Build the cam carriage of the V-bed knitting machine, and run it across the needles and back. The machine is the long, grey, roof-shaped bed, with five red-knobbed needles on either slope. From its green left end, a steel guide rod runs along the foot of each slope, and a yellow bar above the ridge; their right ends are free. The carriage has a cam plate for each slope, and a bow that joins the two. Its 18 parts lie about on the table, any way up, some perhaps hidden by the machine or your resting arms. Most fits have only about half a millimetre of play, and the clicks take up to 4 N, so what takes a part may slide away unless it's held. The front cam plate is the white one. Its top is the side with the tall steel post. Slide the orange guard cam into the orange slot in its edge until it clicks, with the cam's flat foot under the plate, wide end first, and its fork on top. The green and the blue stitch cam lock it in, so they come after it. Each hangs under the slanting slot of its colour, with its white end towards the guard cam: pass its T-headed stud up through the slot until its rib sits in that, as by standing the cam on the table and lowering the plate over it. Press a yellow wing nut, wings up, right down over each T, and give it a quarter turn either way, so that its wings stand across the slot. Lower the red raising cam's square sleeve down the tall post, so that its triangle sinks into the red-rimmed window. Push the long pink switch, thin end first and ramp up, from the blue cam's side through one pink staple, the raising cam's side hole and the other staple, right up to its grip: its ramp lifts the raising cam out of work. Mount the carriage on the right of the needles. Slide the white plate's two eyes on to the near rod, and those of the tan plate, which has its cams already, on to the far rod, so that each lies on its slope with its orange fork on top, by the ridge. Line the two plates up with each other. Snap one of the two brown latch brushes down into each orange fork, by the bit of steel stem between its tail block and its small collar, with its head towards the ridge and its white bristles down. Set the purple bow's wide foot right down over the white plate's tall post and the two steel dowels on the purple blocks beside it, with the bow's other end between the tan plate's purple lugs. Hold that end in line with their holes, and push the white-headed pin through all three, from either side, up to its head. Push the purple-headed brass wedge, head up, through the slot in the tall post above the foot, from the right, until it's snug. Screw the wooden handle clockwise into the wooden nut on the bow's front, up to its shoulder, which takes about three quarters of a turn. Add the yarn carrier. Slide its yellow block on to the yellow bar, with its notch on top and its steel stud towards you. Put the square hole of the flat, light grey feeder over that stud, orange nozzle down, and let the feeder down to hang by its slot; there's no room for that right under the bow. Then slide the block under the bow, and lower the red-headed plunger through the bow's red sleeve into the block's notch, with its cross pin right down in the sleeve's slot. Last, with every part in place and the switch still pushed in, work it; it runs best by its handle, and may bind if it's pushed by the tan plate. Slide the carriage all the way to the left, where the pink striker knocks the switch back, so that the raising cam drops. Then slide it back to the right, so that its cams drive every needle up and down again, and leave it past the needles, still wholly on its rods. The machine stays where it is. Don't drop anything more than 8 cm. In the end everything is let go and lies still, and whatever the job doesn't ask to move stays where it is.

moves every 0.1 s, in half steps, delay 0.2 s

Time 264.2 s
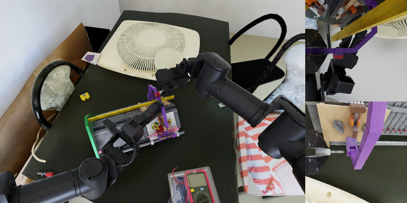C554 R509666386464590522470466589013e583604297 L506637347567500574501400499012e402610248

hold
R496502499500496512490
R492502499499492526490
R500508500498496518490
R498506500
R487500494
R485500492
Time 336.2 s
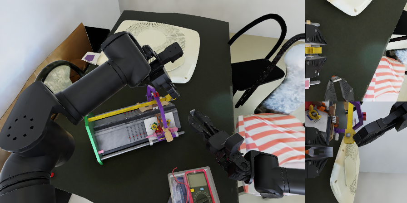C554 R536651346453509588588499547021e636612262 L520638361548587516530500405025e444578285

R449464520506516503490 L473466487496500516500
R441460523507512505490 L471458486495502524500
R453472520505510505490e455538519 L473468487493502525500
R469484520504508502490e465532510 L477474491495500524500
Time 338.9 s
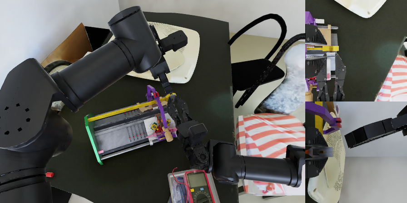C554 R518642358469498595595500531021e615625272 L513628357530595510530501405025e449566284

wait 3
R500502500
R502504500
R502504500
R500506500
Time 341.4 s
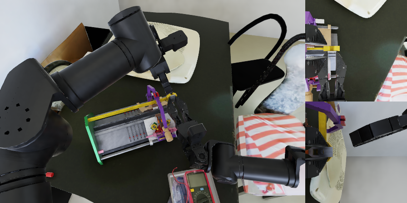C554 R518645359470498595595500530021e614626272 L513628357530595510530501405025e449566284

R496500498
R496500498
R496500498
R496500498
R496500498
R496500498
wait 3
R502500500500500500514
R504500502500502500513
R504500502500502500511
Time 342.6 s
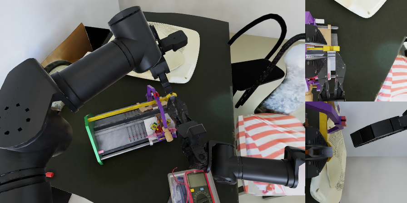C554 R518645358469498595595500531022e614627272 L513628357530595510530501405025e449566284

R502498502500502500505
hold
hold
R504498502
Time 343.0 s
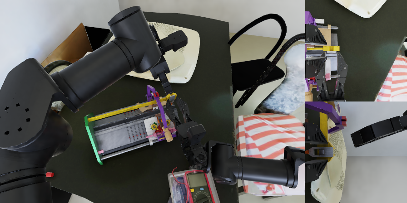C554 R518645358470498595595500530033e614627272 L513628357530595510530501405025e449565284

R504498502
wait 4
R505498489 L473490491493502505500
R509500475 L446482481489506511500
R510502469 L438476484491506511500
R508496471500496498500 L435488476489504511500
R507486477 L436496468489506511500
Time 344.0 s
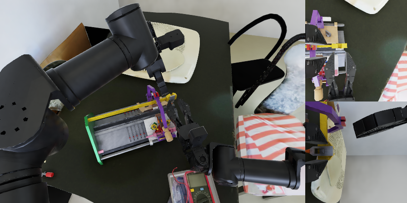C554 R520645355471498596596501529033e616626271 L505625354525597503527496404025e447562283

R506482481500496498500 L440502466489508511500
R507488491501486496500 L440506462489508509500
R508498501499476494500 L439510458489508509500e457500487
R515502508499476492500 L441510458489508509500
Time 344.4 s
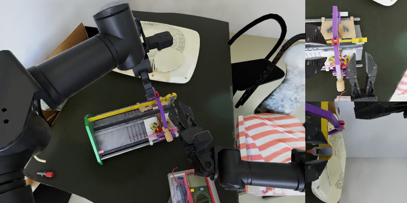C554 R520642351462499593593499538033e622622269 L491626345517598492522488403025e441559280

R515498508501476492500 L447514457489508509500
R513498508501476492500 L443516457491510509500
R515500510499478492500 L445514459491508509500
R515500512499476490500 L445516457489508509500
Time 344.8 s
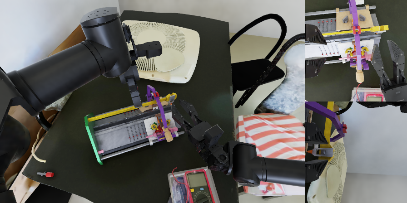C554 R522643352446502584584494554033e630615267 L480628337510598484518482403025e433559277

R514500514501476490500e528474485 L445520455489510507500
R516500514501478490500e522478487 L445520457491508507500
R516502514501478490500 L445520457491508507500
R516500516502478488500 L445522457489510507500
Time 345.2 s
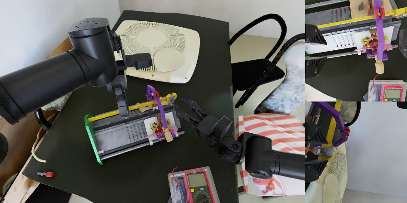C554 R523643353432507573572489569033e635610265 L469632328504597477514476404025e426558273

R516496518501478490500 L445522459489508507500
R514496520502478488500 L447524459491508507500e476488479
R516498520500478488500 L445524457491508507500e477486477
R514496520500478488500 L445522459491508507500
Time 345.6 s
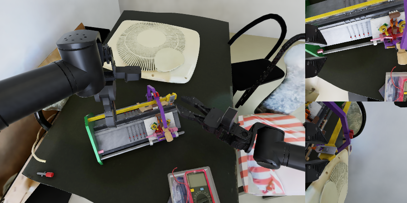C554 R525644355422512561559485579033e637606265 L460636321498596471510471405025e421558270

R514496520502480486500 L445526459491508507500
R514496520502478486500 L445528457491508507500
R514496520502478488500 L447526459491508505500
R511496524500480486500 L446526461491508505500
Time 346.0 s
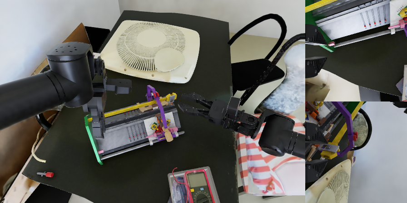C554 R526644357414520547543481588033e637603267 L448641313491593465506466406025e416557266

R506496519498480486500 L444530461491508505500e480492479
R505490521500480486500 L446530461492508503500e484490480
R506492519500480486500 L444528463494508503500
R504494519500480484500 L442532464493508505500
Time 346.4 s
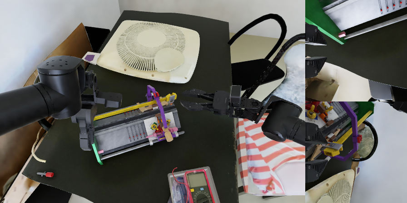C554 R528644360410530532527479594033e635600271 L438646305486591461502460408025e412557262

R504494519500480484500 L446532465494508503500
R502492518498480484500e472500529 L448534467494508503500
R502492516496480483500e470498530 L443536469494508501500e484504484
R500488516498482486500 L445536471494508501500e488504486
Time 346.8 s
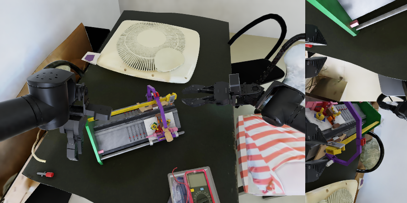C554 R529645362411542517509478597033e630599276 L426652299480589458498457410025e408558258

R500492514496482483500 L443536475496506501500
R498492512494482481500 L442538479498506502500
R497492512494484481500 L444540479496506499500
R497490510494484481500 L445542485498508498500
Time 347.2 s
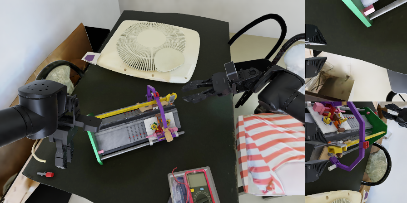C554 R529644364415552503493483598033e624597283 L415659294477587457494454411025e404561255

R495492505494482481500 L445544491500506498500
R495492505494484483500 L449540492500506498500
R495494505495492489500 L469526494
R497496506497494492500 L476522501501502496500
